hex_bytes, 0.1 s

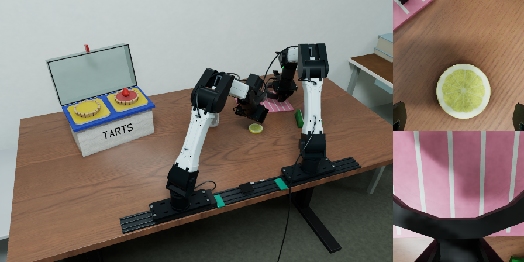R 404 864 1375, -2 99 17, 99 -1 15, 26. L 250 844 1199, 34 81 48, 82 0 -57, 82. Camera 922, 0 61 79, 100 0 0

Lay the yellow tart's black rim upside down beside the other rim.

7FC8087F77F57FE7FCE0F7FB7FE80A800800800159
